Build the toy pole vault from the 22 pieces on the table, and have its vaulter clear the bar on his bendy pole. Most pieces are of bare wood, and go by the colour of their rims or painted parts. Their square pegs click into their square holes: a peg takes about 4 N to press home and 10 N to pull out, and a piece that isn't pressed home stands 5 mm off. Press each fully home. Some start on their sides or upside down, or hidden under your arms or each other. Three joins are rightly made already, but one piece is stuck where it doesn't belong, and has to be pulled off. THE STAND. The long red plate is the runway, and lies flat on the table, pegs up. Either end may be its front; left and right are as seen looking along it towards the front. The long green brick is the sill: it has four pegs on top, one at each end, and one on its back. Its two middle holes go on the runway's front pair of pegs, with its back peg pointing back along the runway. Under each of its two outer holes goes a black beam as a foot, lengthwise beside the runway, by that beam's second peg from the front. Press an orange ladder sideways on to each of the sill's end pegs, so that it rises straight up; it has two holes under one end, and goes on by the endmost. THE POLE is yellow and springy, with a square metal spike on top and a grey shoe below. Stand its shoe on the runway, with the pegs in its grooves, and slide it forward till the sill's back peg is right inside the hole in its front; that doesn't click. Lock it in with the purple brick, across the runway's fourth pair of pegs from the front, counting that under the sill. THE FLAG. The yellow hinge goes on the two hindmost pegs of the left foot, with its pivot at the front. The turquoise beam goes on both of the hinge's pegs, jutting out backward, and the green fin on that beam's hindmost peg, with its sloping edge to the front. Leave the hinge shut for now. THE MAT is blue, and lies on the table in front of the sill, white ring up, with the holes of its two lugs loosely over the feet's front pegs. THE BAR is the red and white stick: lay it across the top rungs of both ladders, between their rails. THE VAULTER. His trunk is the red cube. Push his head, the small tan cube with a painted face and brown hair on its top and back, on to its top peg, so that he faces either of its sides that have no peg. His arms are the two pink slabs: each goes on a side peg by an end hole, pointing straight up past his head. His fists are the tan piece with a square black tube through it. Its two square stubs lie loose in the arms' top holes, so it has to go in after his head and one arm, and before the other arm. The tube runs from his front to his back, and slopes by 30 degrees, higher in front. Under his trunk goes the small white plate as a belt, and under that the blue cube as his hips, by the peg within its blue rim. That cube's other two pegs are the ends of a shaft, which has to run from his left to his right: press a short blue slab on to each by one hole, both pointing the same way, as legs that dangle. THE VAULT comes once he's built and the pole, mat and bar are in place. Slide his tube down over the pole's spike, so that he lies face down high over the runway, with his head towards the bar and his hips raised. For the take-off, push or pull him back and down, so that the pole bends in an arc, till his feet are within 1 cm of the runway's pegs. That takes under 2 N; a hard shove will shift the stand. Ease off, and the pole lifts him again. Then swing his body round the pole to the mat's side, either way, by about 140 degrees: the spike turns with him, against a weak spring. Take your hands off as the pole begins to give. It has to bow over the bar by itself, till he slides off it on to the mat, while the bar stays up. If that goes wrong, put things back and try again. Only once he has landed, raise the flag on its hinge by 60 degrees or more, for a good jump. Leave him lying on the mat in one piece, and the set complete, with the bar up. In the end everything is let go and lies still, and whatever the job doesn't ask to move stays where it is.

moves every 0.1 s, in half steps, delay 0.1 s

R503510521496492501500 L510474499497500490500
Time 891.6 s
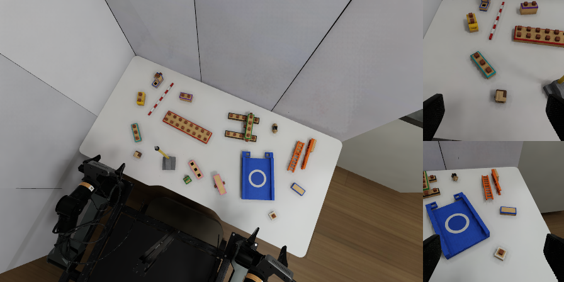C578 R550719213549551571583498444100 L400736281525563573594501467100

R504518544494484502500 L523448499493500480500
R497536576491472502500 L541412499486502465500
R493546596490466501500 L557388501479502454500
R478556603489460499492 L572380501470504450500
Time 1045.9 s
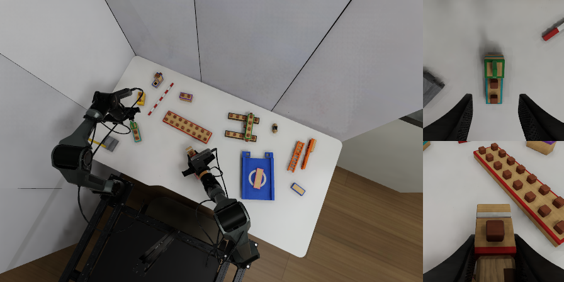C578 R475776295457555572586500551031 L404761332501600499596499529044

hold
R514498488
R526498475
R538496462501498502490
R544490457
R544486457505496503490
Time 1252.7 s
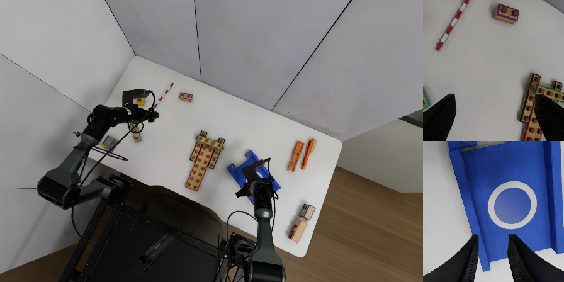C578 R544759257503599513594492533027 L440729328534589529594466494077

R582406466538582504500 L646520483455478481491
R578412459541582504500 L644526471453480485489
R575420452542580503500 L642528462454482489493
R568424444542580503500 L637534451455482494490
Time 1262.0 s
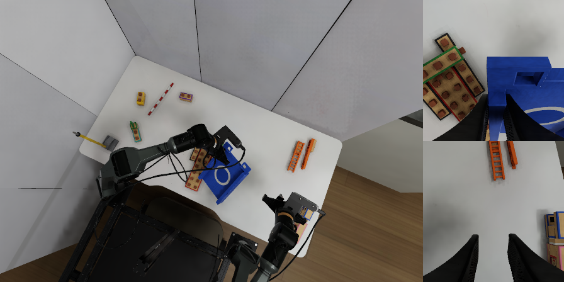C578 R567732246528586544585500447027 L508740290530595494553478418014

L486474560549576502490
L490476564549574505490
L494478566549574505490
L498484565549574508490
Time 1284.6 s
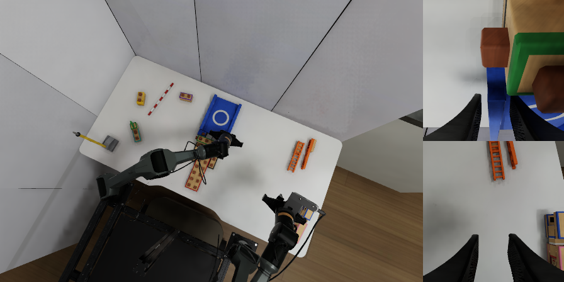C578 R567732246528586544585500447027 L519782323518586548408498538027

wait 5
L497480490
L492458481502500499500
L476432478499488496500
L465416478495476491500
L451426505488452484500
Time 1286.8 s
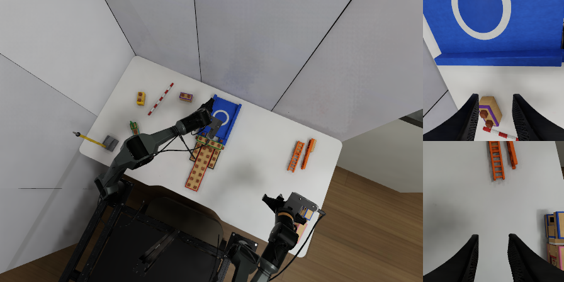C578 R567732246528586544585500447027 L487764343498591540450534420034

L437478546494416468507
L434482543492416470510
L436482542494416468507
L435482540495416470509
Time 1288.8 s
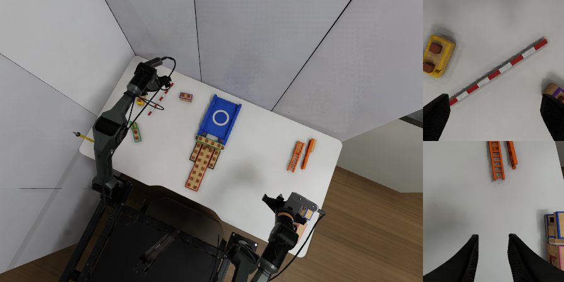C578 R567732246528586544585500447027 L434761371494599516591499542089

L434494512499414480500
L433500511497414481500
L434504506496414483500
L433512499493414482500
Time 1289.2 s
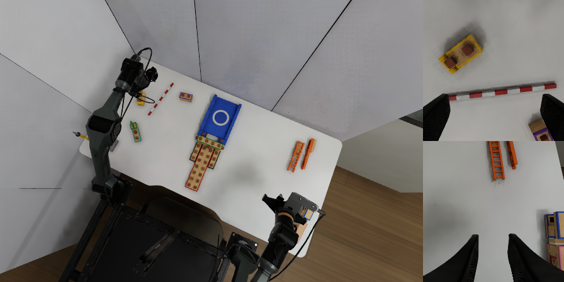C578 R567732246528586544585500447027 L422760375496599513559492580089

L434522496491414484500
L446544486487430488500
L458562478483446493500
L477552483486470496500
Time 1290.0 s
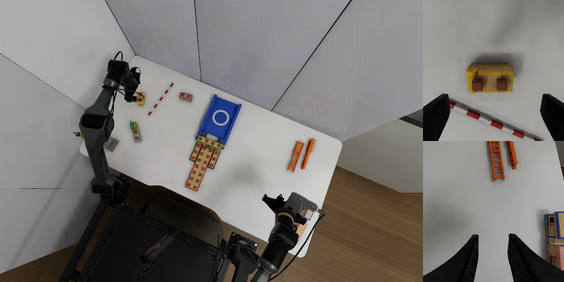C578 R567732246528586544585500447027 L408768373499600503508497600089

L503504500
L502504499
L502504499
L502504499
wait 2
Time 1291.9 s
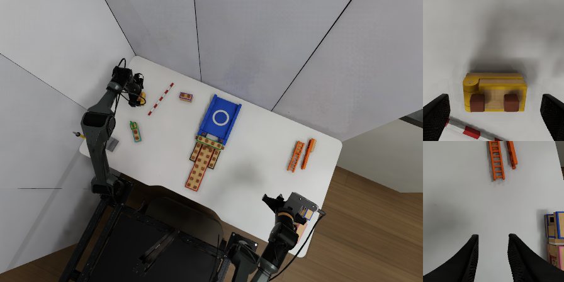C578 R567732246528586544585500447027 L409780372501600502507498600089

L502518499
L502520499
L502522499
L500522497
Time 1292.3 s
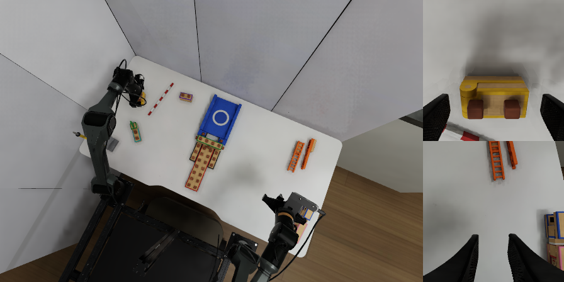C578 R567732246528586544585500447027 L409783372501600502507497600089

L500516497
L500510497
L500508497498500501460
L500506497498500501460
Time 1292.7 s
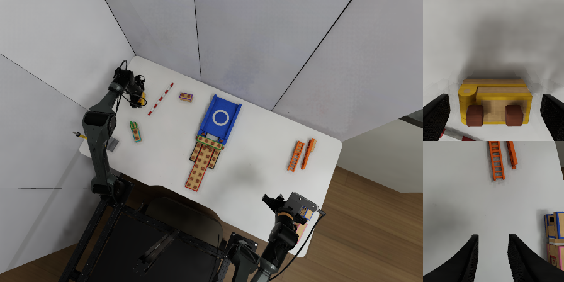C578 R567732246528586544585500447027 L409784372501600502507498600082

L502506499499500498460
L502506499497500500460
L502506499498502501460
L502506499498502501460
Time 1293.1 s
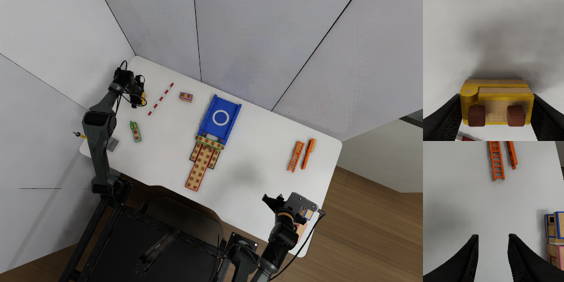C578 R567732246528586544585500447027 L409784372501600502506498600063

L502506499
L502506499
L502506499
L502506499
L502506499
L502506499
L502504499
L502504499
L502504499
L503504500
L503504500
L502504499
L502504499
L501504502
L502504499
L502504499
L502504499
L502504499
L502504499
L502504499
L502504499
L502504499
L502504499
L502504499
L502504499
L502486499500500500490
L500468500
L507448496502508499490
L513426494502514499490
L539414487504540499490
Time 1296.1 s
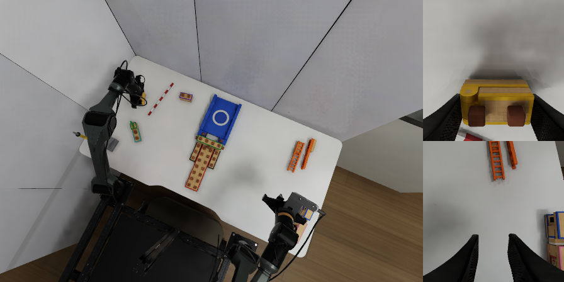C578 R567732246528586544585500447027 L410783371501600500508500600063

L560410480506564500490
L576422472506582500490
L579432466503588500490
L575444462503588500490
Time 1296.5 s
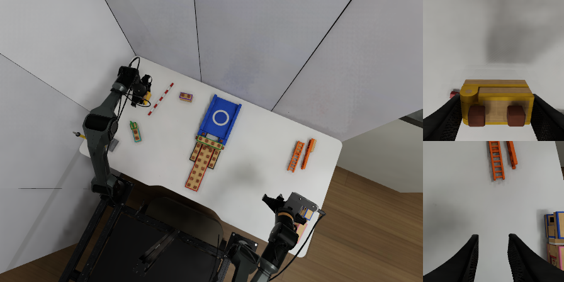C578 R567732246528586544585500447027 L421772367501600501542499591063

L571450457503588500490
L570454456503588500490
L569460451503590500490
L566464448503590500490
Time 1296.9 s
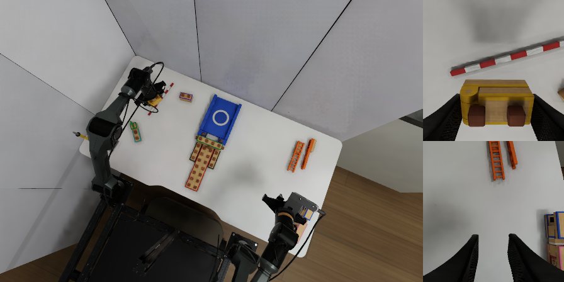C578 R567732246528586544585500447027 L434767360502600501581498558063

L564466445503590500490
L562466444503590500490
L561466442503588500490
L560468441503588500490
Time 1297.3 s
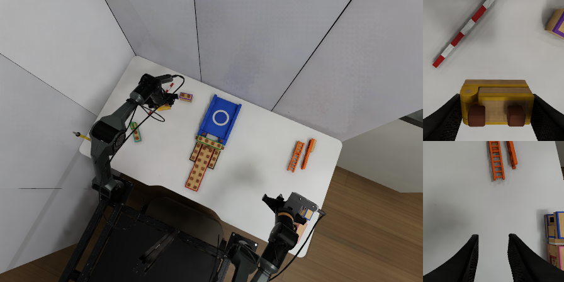C578 R567732246528586544585500447027 L445764350501600500599499510063

L557472440503588500490
L553474439503590500490
L552474437503590500490
L549476434503590500490
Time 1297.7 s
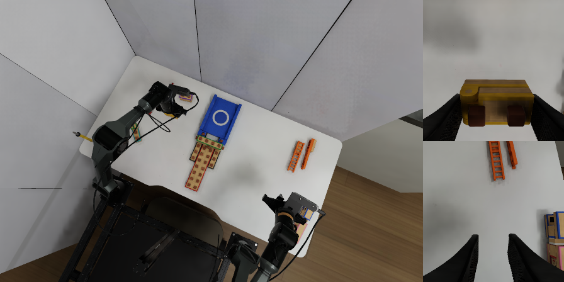C578 R567732246528586544585500447027 L455762339501600499592499460063

L546476434504590499490
L545480432504590499490
L543482434504590499490
L542484432504588499490
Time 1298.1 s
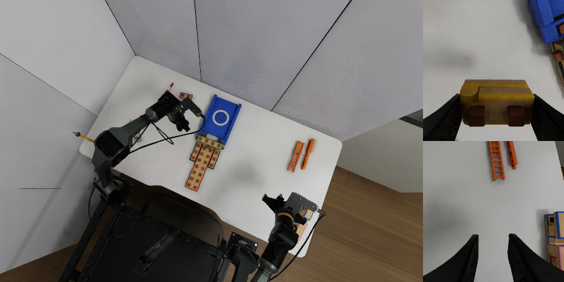C578 R567732246528586544585500447027 L462761327500600498560498420063

L542486432505588496490
L541490431505590496490
L539492429506590495490
L538502425506588495490
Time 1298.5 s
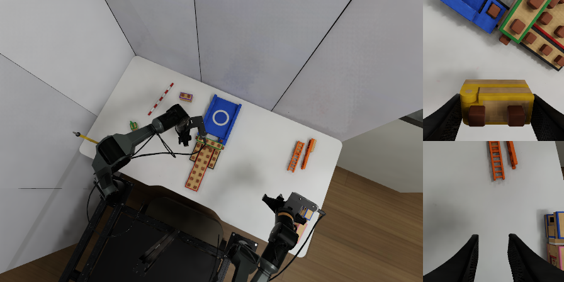C578 R567732246528586544585500447027 L469762315498600497513497401063

L538508422505586496490
L532520436505566496490
L525526449503546495490
L515528469503522495490
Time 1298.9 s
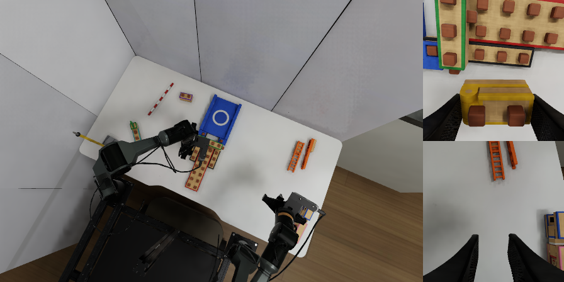C578 R567732246528586544585500447027 L474766302498600498468497405063

L511526482502510496490
L508526488
L508526488
L503514492
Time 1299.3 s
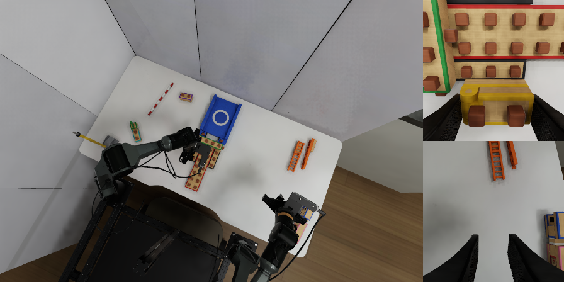C578 R567732246528586544585500447028 L476771299499600498461498408063

L502504496
hold
L500496503
L498496501
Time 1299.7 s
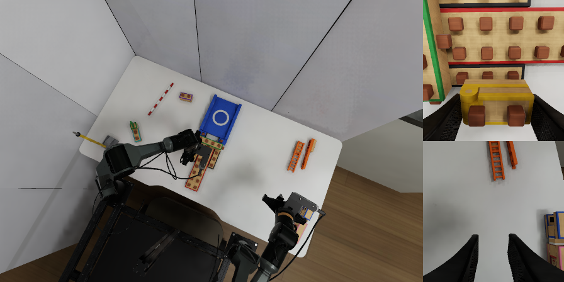C578 R567732246528586544585500447028 L476773298499600498460498408063

L498496501
L500494503
L501494502
L501494502
L501494502
L501494502
L501494502
L501494502
L501494502
L500494503
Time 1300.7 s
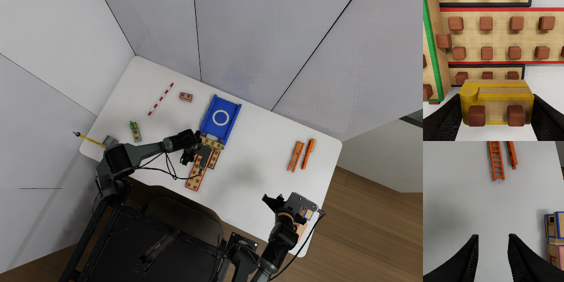C578 R567732246528586544585500447028 L476773298499600499461498408063

L498494501
L498496501
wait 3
L502502499
L502508496500498500490
L505512493
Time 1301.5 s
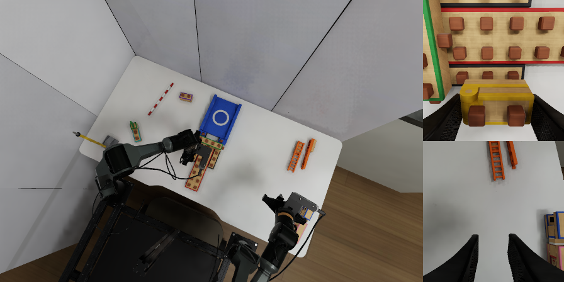C578 R567732246528586544585500447028 L476773298500600499461499408063

L505514490500496503490
L504518489
L502522490
L500518494
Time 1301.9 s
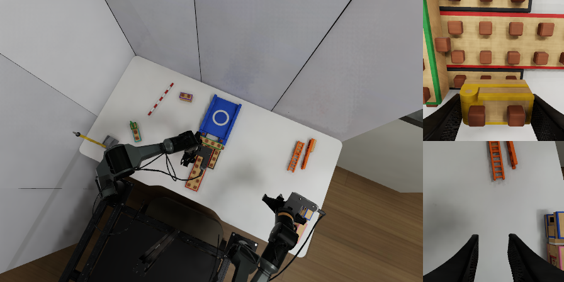C578 R567732246528586544585500447028 L477774296500600499463499407063

L499514496
L497512497
L497510497
L497510497
L497510497
L496510498
L496510498
L497510500
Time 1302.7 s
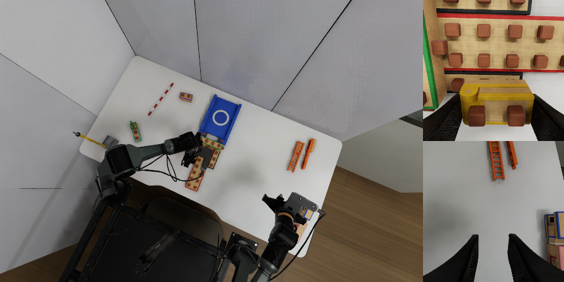C578 R567732246528586544585500447028 L477775296500600499463499407063

L499508498
L499508498
L499506498
L499506498
L499506498
L497506500
L497506500
L499506498
L500504500
L500504500
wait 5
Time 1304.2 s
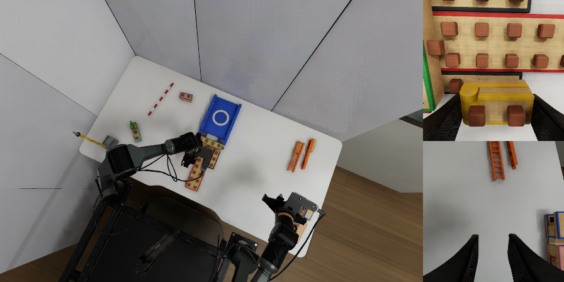C578 R567732246528586544585500447028 L477776296499600499463499407063

hold
hold
L500500500
L500502500498502501490
L502504499
L502504499
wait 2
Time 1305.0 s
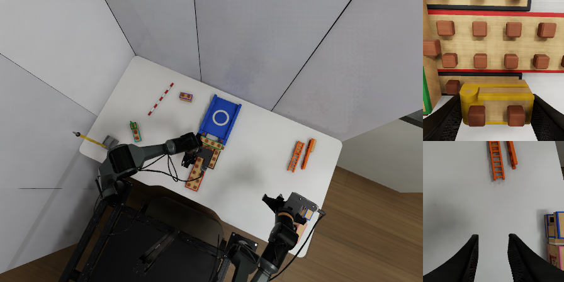C578 R567732246528586544585500447028 L477777295498600498463498407063

L503498500
L503498500
L503498500
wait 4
L503498500
L504498499
L503502497
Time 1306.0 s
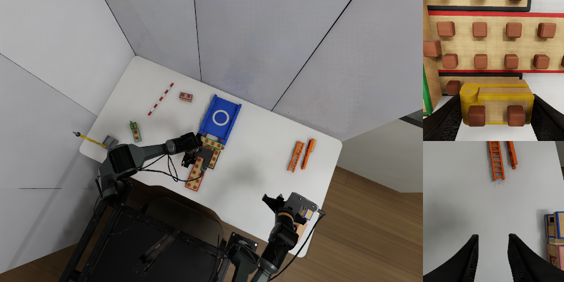C578 R567732246528586544585500447028 L477777295498600498462498407063

L502506499
L500510497
L499512498
L499510498
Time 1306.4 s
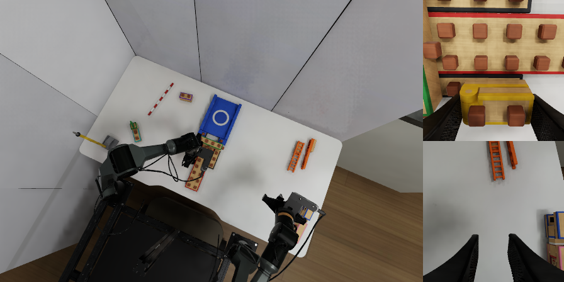C578 R567732246528586544585500447028 L477777295498600498462498407063

L499508498
L499508498
L499508498
L499508498
L499508498
L499508498
L499508498
L499504498
L499500498
L497500497
L497500497
L496500495
L496500495
L496502495
L495504497
L496506495
L496508495
L495506497
L496506495
L496506495
L496506495
L495506497
L496506495
L496506495
L495506497
L496502495
L496500495
L493500495
L493500495
L492500494
L492500494
L492502494
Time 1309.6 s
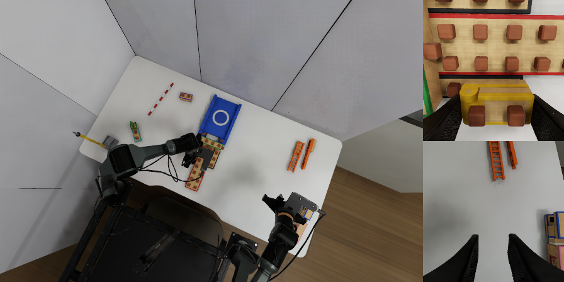C578 R567732246528586544585500447028 L477778295499600499462498407063

L492504494
L492506494
L492508494
L492508494
L492506494
L492506494
L492506494
L492506494
L492506494
L492506494
L492508494
L497500497500500500490
L500492500
L500496500
L499498498498500501490
L499496498
L497494500
L497494500
L496496498
L497496500
L497494500
L497494500
L496496498
L497496500
L497496500
L497494500
L497494500
L496496498
L497496500
L497494500
L497494500
L497496500
L496496498
L496494498
L497496500
L497496500
L497496500
L497494500
L497494500
L497496500
L499496498
L499496498
L496494498
L496494498
L496498498
L496502498
L496504498
L496506498
L496506498
L496506498
L496506498
L496506498
L496506498
L496506498
L496506498
L496506498
L496502498
L496498498
L493498498
L493498498
L493498498
L493498498
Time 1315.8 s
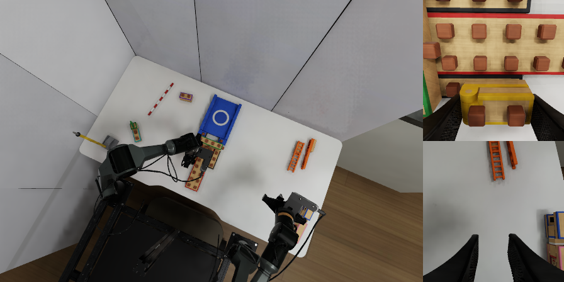C578 R567732246528586544585500447028 L477778295499600499462498407063

L494498500
L494498500
L494498500
L494498500
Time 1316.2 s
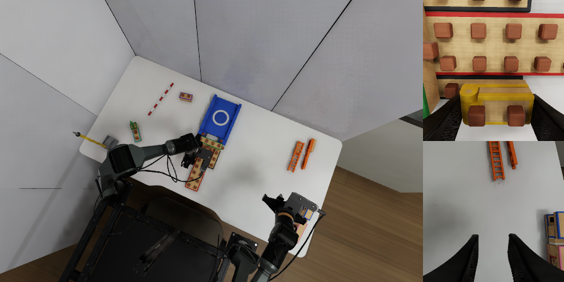C578 R567732246528586544585500447028 L477779295500600499462499407063

L496498498
L496496498
L496496501
L494496500
L496496498
L496496498
L494496500
L494496500
L494496500
L496496498
L494496500
L497496500
L497496500
L497496500
L497496500
L497496500
L497496500
L497496500
L497496500
L497496500
L497498500
hold
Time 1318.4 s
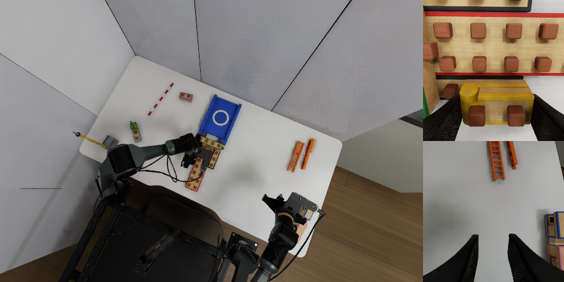C578 R567732246528586544585500447028 L477779295500600499462499407063

L492510497497498505490
L483522493497500508490
L477534488496500511490
L471546485493500514490
L470546486493500514490
L469546485493500514490
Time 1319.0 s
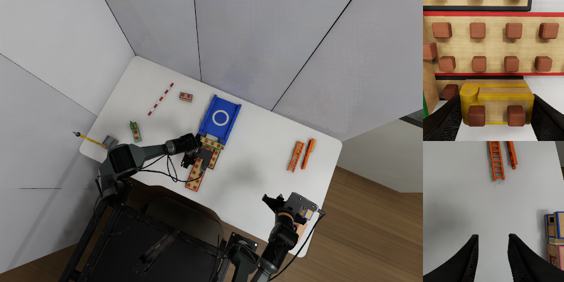C578 R567732246528586544585500447028 L476779295499600498462498408063

L469544485493500514490
L470542486493500514490
L481528490497500508490
L490514495498500504490
L496506498498498501490
L503498500502498499490
hold
L500504500
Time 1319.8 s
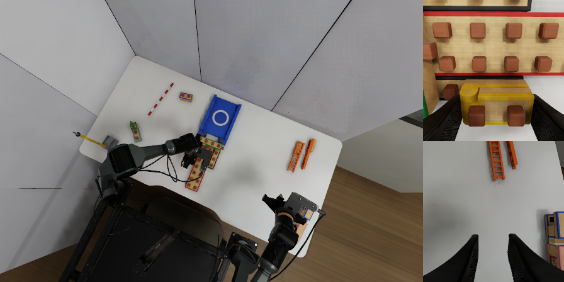C578 R567732246528586544585500447028 L476779295499600498462498407063

L500506500
L500506500
L500506500
L500506500
L500506500
L500506500
L488520495497500505490
L474536488495500512490
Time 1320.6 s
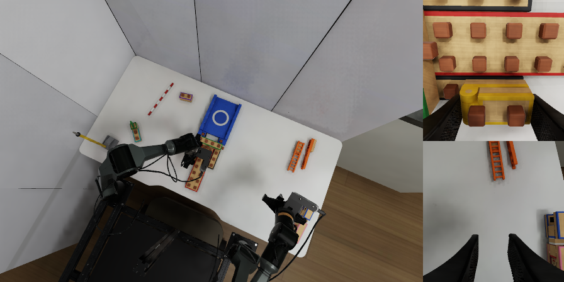C578 R567732246528586544585500447028 L477779295499600498462498407063

L460554481492500518490
L448570476488500523490
L449568478490500522490
L448562476488500523490
L448562476490500522490
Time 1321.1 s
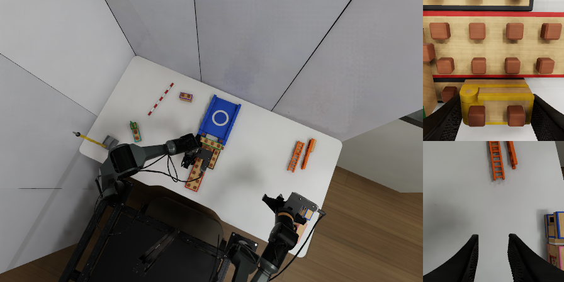C578 R567732246528586544585500447028 L476780295499600498462498407063

L448562476490500522490
L467538486493500514490
L486516493497500505490
L496504498498500501490
L505490503500500497490
L501494502
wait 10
L500498500500500500515
L500498500500500500515
L500498500500500500512
L503498503
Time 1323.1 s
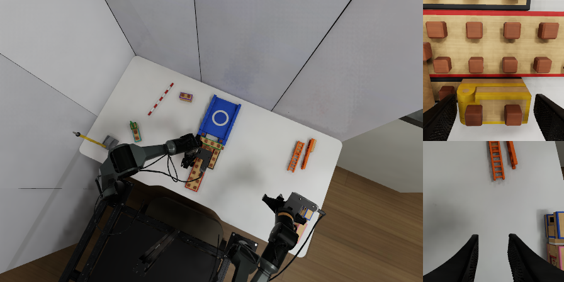C578 R567732246528586544585500447028 L476780294498600497463497407076

L504498505
L504498505
L504498505
L504500505
L502500506
L502500506
L504500505
L504500505
L504500505
L504500505
L504500505
L503500503
L501500504
hold
L501478502
L500456500
L494426505
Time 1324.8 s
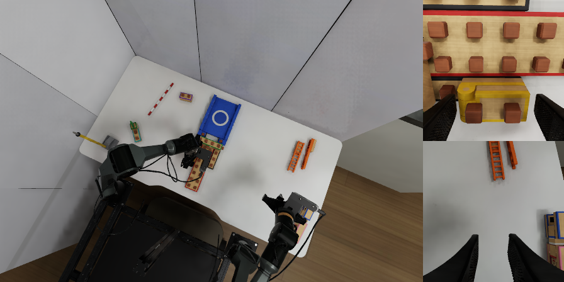C578 R567732246528586544585500447028 L476779294499600497463497407076

L489404512500502500500
L459410535506512500500
L432424559510520499500
L407450572513528500500
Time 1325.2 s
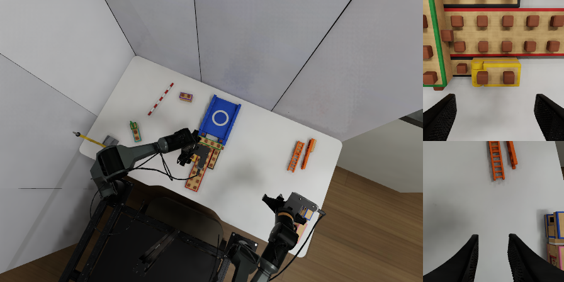C578 R567732246528586544585500447028 L473764298501600499460499408076

L390474574514532504500
L381492568514534507494
L382500562515534505494
L380506556517536507491
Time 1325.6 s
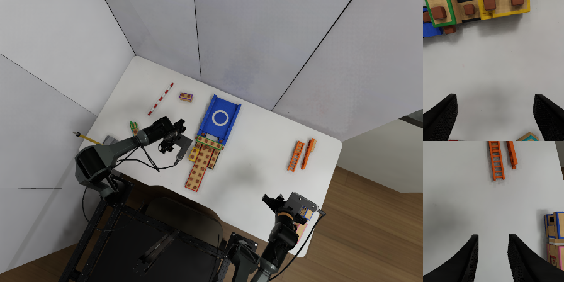C578 R567732246528586544585500447028 L455759310500600506446505416073

L380512551518536508494
L376520540515538511492
L374524535516538513494
L373532525513540515494
